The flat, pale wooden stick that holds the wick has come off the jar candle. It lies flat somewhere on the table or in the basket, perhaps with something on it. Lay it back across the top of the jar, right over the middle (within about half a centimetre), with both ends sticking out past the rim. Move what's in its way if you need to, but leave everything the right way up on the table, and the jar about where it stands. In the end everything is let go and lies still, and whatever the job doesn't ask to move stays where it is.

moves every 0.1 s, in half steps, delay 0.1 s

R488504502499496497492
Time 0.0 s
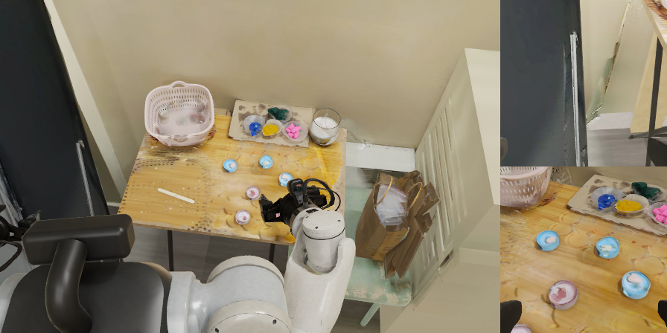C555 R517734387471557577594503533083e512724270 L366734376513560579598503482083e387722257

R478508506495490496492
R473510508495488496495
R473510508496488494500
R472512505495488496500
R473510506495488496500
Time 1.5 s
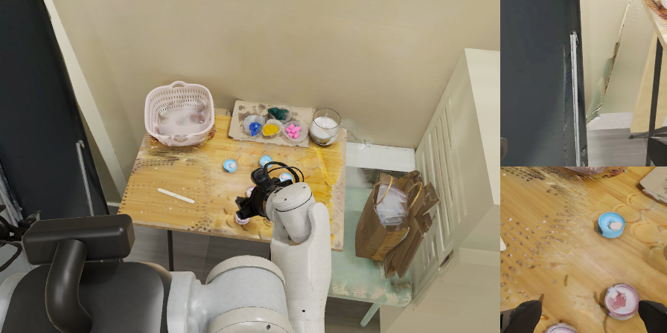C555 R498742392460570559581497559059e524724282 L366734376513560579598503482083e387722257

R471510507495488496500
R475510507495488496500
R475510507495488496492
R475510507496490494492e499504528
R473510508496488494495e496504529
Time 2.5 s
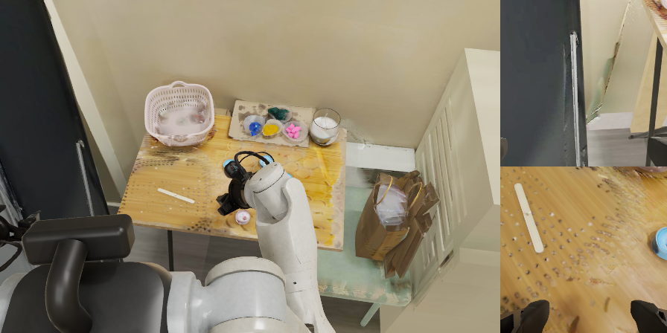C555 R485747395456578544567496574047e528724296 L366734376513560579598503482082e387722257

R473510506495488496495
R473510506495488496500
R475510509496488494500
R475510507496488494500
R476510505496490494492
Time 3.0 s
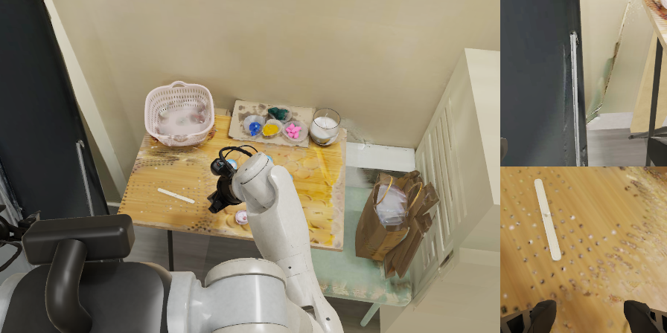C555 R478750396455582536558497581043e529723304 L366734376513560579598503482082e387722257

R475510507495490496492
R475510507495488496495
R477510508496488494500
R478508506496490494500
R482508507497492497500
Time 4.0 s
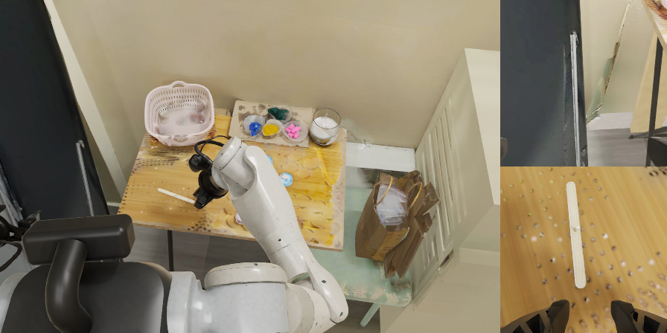C555 R468754399456587524545499589027e530719318 L366734376513560579598503482082e387722257

R490506502
R490504502499496497500
R490504502499496497500e506490518
R490502502498496499500
R495504502497496497500
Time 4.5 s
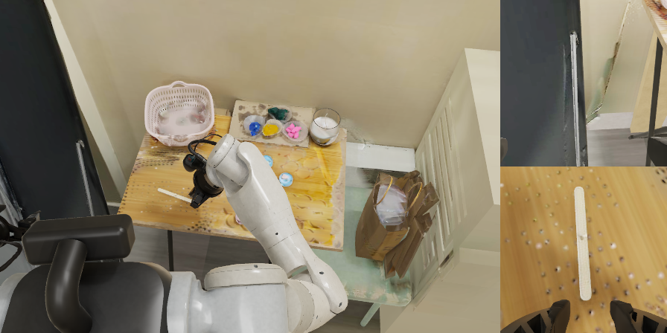C555 R465755399456587521542499591027e530718321 L366734376513560579598503482082e387722257

R493504501
R494504504499496497500
R492504503
R490502502498496499500
R490504502498496499500e506490516
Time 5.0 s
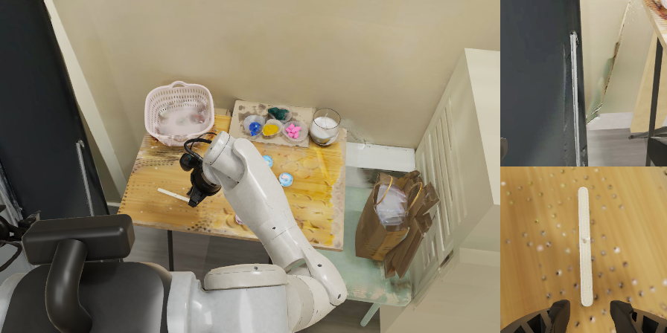C555 R463756400457588518538500592027e530716324 L366734376513560579598503482082e387722257

R490504502499496497500e506488518
R497504503
hold
hold
hold
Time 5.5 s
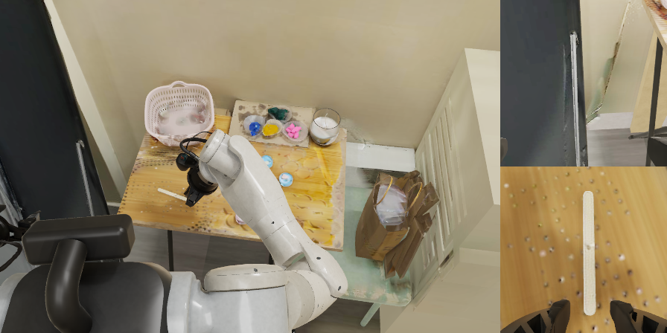C555 R462756400458589517537500593027e530715326 L366734376513560579598503482082e387722257

hold
R492510503
R487520505
R486522507
R489520506
R489518506
R491514505
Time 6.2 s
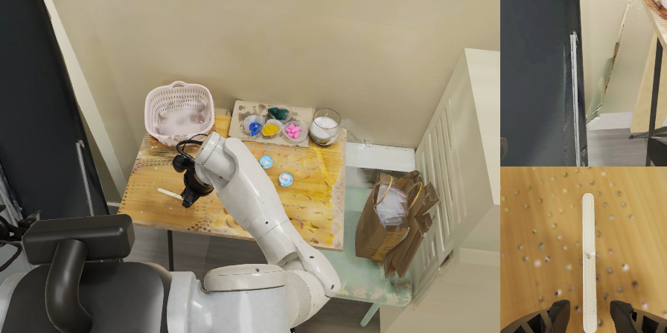C555 R459761402458589517537500593027e527717327 L366734376513560579598503482082e387722257

R494512504
R493512506
R493512506
R494510504
R494510504
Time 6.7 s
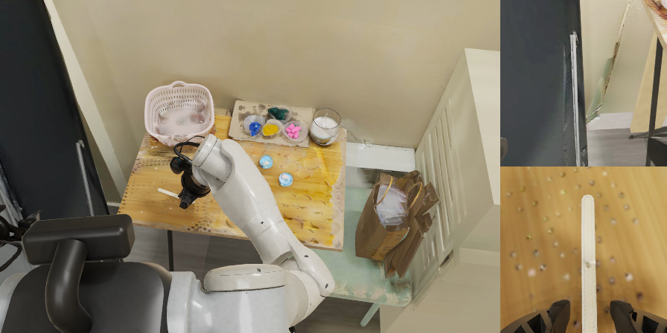C555 R457764403458589517537500593027e524717327 L366734376513560579598503482082e387722257

R494510504
R495508502
R497506503
R497508503
R496508505
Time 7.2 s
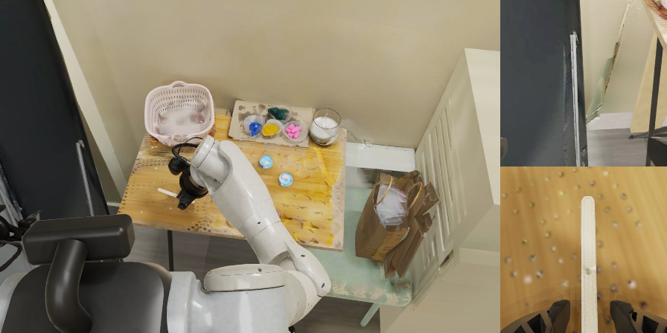C555 R456766403458589517537500593027e523718327 L366734376513560579598503482082e387722257

R494508504
R495506502
R497506501
R499508502
R500510500
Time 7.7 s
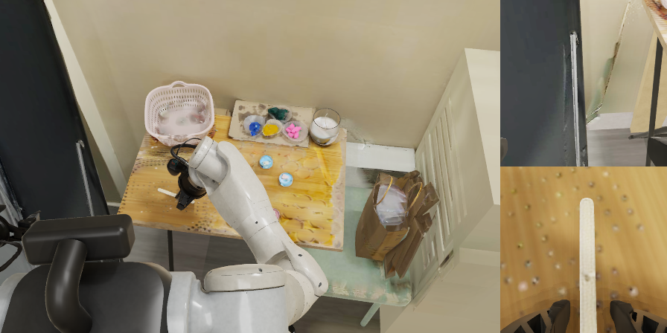C555 R455767404458589517537500593027e521718327 L366734376513560579598503482082e387722257

R501512498
R501508498
R500504500500500500474e489506495
R502502501500500500474e489506495
R503502499500500500488
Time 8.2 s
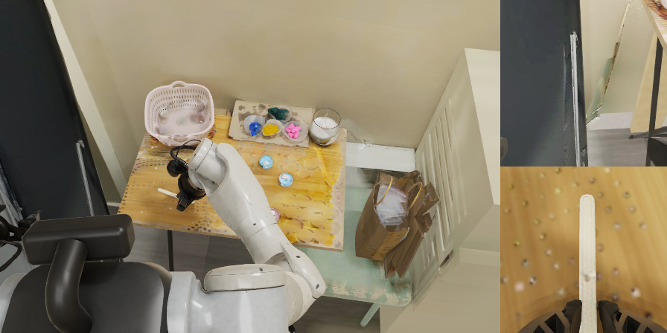C555 R454769404458589517536500593008e520719327 L366734376513560579598503482082e387722257

R503502499500500500493
R501502498500500500493
R503502499500500500493
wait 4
R507494503498502499493
R515484506498504499493
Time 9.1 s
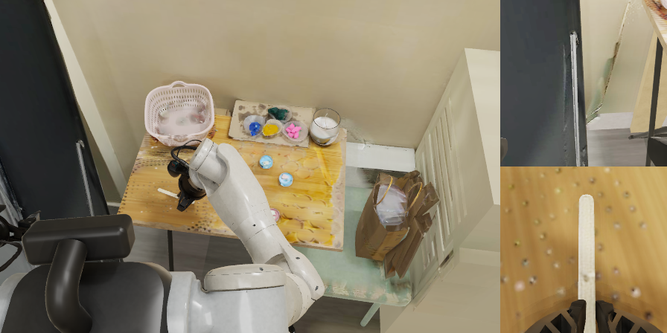C555 R455769404458589516537501593008e520719326 L366734376513560579598503482082e387722257

R519476512500506500493
R517472516502506501493
R515470515
R513470514504504502493
R513470514504506502493
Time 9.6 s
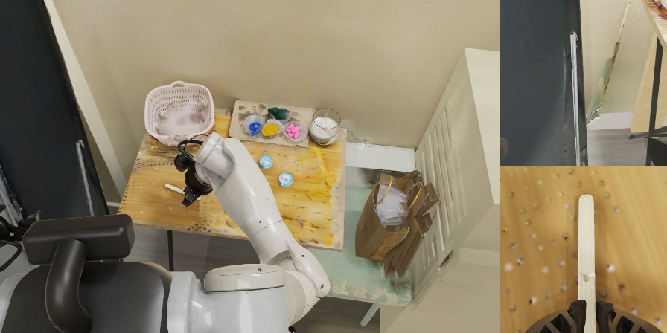C555 R460764406459589518541501591008e523718327 L366734376513560579598503482082e387722257

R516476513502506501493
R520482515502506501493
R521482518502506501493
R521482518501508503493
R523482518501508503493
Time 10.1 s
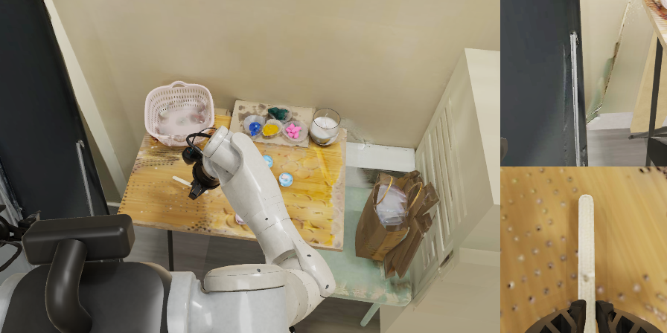C555 R466760409460589521547500588008e525717328 L366734376513560579598503482082e387722257

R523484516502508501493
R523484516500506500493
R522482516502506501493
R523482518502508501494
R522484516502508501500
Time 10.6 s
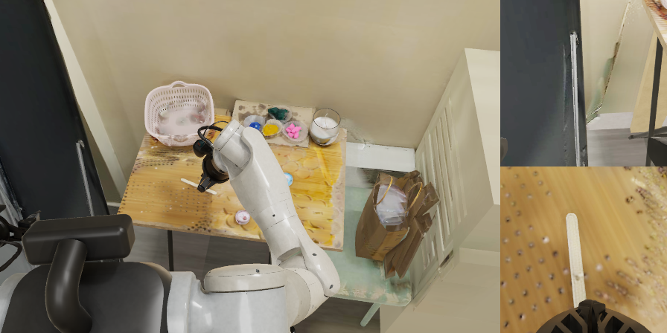C555 R472758412462589523552500585000e527715328 L366734376513560579598503482082e387722257

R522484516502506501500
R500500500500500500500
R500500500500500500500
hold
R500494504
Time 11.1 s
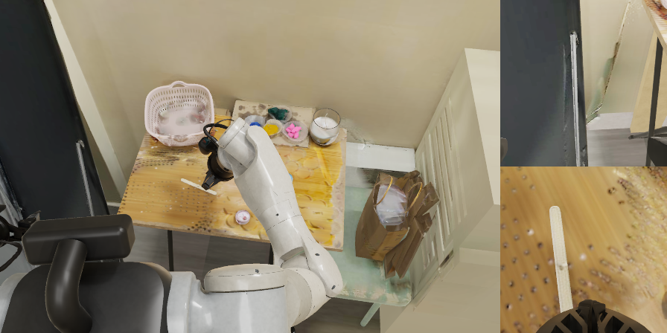C555 R475758413463590524554500584000e528715328 L366734376513560579598503482082e387722257

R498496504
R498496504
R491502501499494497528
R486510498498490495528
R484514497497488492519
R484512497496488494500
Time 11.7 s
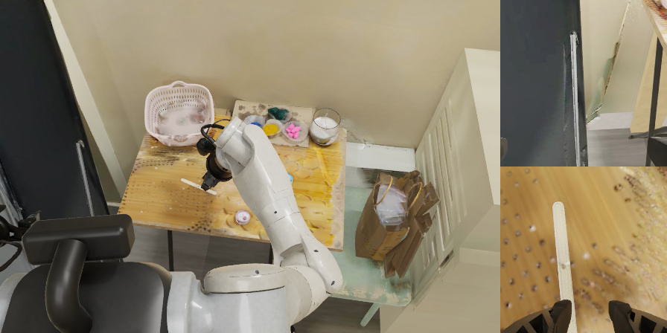C555 R473760412465591520550500587027e528714330 L366734376513560579598503482082e387722257

R483508499498490495500
R487506499500494496500
R487508499499494497500
R491510501e502492510
R494510499498496499500e503492508
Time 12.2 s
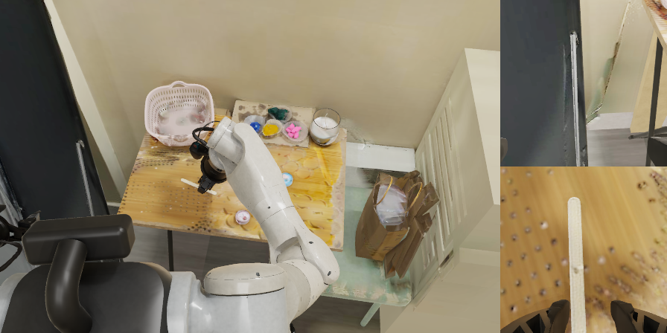C555 R470763412466593516545500589027e527713333 L366734376513560579598503482082e387722257

R500508500
R496506500
R493506501501498498500
R494508499
R493508501500496500500
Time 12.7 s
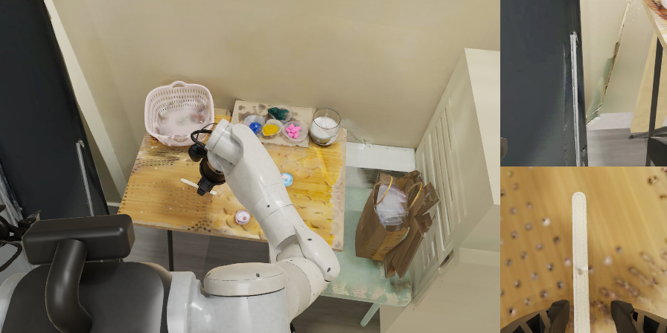C555 R471765411468594515544500590028e527712333 L366734376513560579598503482082e387722257

R493508501
R494506499501498498500
R494504499
R493504501
R495506502
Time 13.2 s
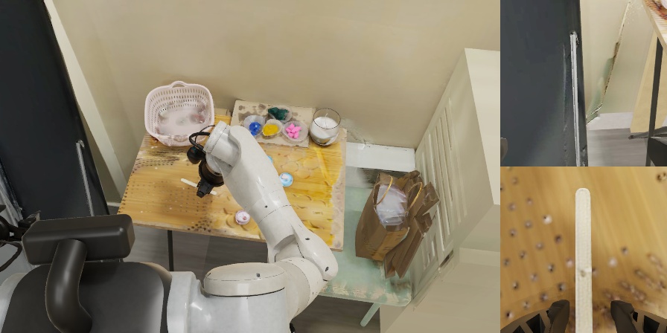C555 R470767411469594515542500591028e526713333 L366734376513560579598503482082e387722257

R496508500
R496508498
R496504500499498502473e503496503
R497500501499498502473e504494506
R503500503501500498487
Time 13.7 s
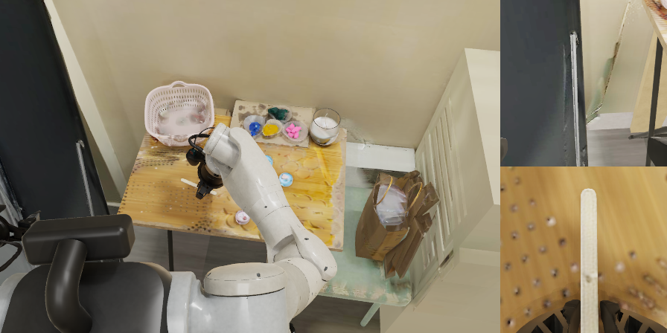C555 R469768411468594514541500591008e526713333 L366734376513560579598503482082e387722257

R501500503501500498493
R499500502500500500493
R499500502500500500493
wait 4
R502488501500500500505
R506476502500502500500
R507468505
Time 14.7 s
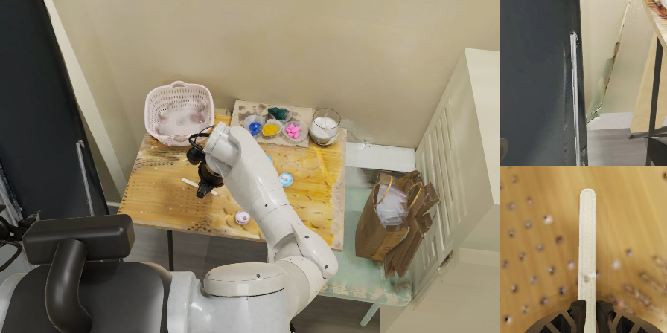C555 R470767411469594514542501591008e526712334 L366734376513560579598503482082e387722257

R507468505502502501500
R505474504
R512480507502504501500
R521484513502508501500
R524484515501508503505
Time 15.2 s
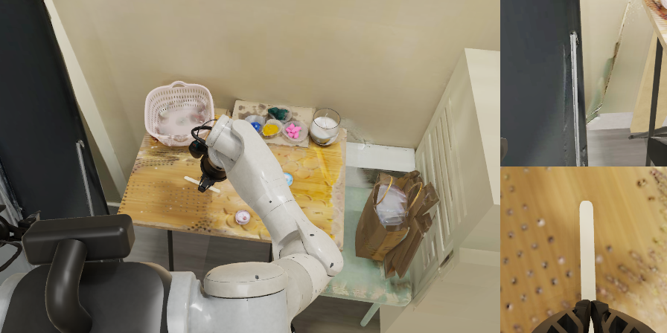C555 R473762413469594516546500589003e529710335 L366734376513560579598503482082e387722257

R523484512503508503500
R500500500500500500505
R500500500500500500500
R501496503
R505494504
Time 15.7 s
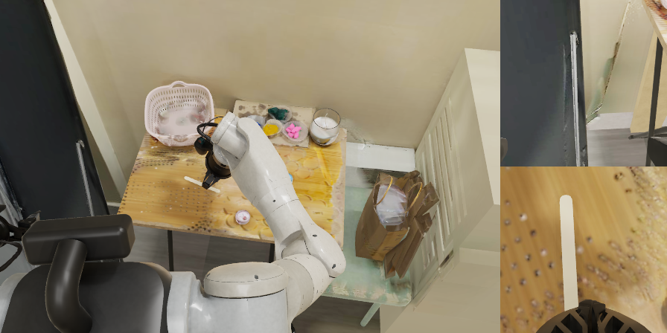C555 R475761415469593518548499588000e529710335 L366734376513560579598503482082e387722257

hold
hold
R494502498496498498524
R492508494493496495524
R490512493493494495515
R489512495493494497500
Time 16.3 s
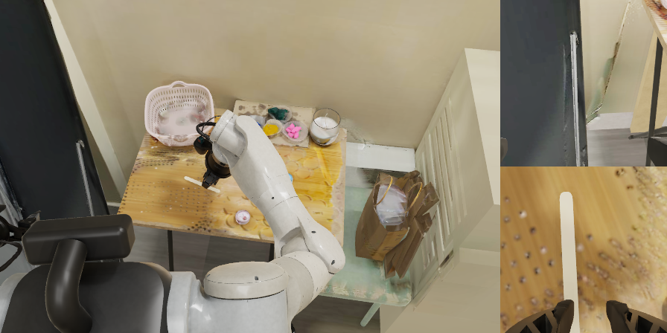C555 R474762414471595514546501589024e529709337 L366734376513560579598503482082e387722257

R491510496493496495500
R491508496495496496500
R491506496496496498500
R494508498e504488510
R496508498498498499500e507488509
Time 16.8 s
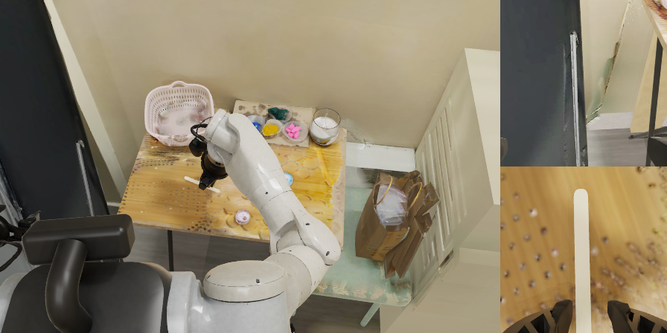C555 R472764413472596509544504590024e527707339 L366734376513560579598503482082e387722257

R503510499
R498510499499498497500
R496510498
R496508498498498499500
R496510498
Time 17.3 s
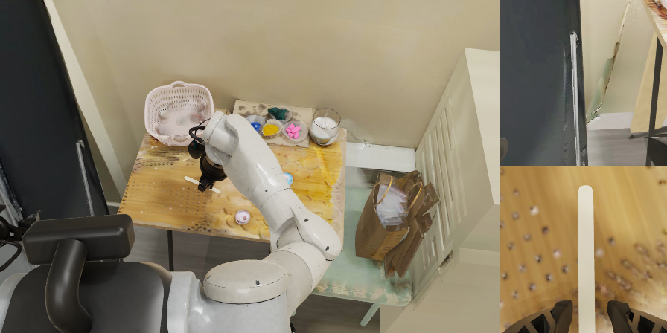C555 R472766413474596508543504590024e527706340 L366734376513560579598503482082e387722257

R496506498
R498506499e502494505
R499510497e502494505
R504510500
R501506498
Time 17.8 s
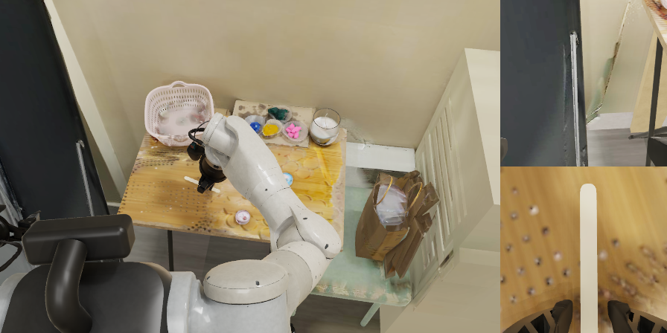C555 R472768413474596508543504590024e527706341 L366734376513560579598503482082e387722257

R501504498498500499483
R499502497498498499483
R498502499500498500493
hold
hold
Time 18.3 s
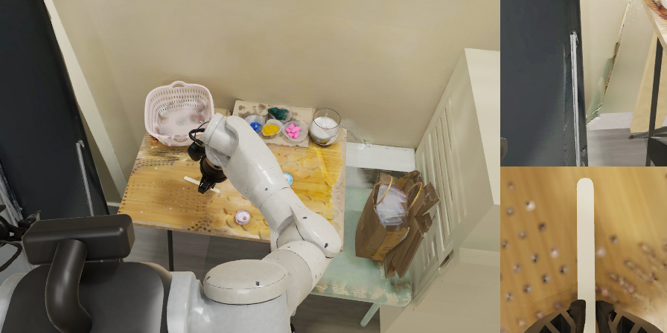C555 R472769413474596508542504591008e527706341 L366734376513560579598503482082e387722257

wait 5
R499498497
R499494497
R500490500
R503486503
R505488504
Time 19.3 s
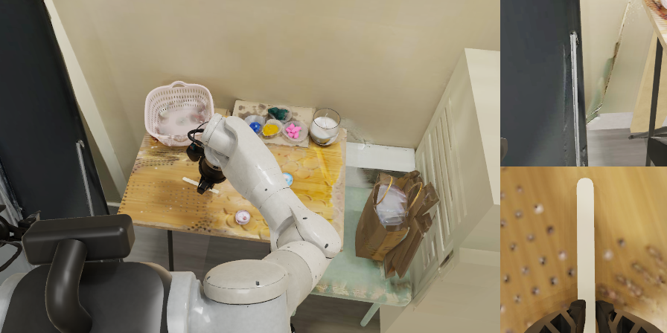C555 R471768412474596507542505591008e527706341 L366734376513560579598503482082e387722257

R503492503
R503496503
R503496503
R503496503
R503496503
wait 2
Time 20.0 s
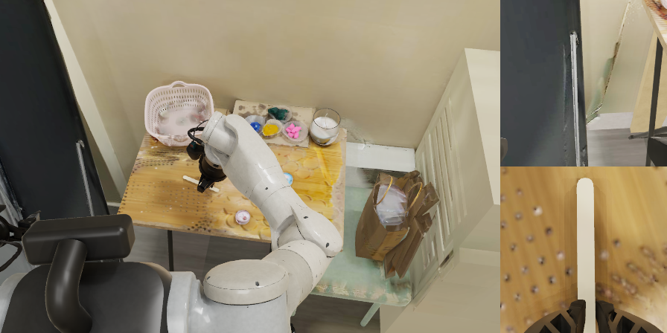C555 R472767412474596507542504591008e528705341 L366734376513560579598503482082e387722257

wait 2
R509494504500504500500
R519490510502508501500
R522486514504510502500
R523486512501510503500
R522486509501508503500
R523486512503508503500
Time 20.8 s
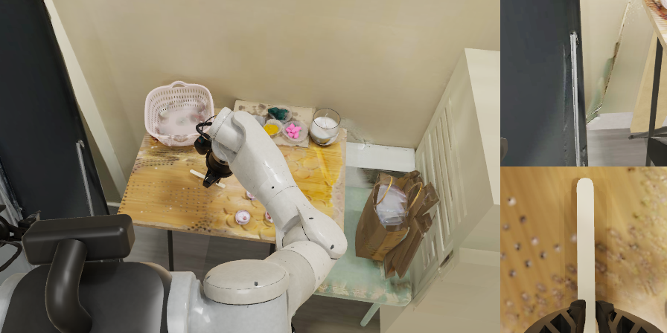C555 R478764415474596511548503587008e530704340 L366734376513560579598503482082e387722257

R521486511503508503500
R519490510502508501500
R519490510502508501500
R521486511503508503500
R523486512503510503500
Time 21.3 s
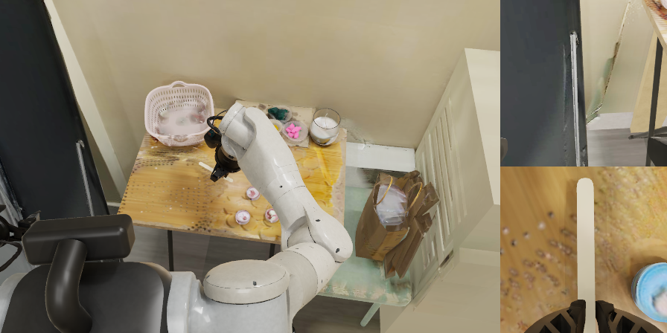C555 R483760418473595515554502584008e532704339 L366734376513560579598503482082e387722257

R523488512502510501500
R516488509501508503500
R518486510502508505500
R521486511503510503500
R521488511502508501500
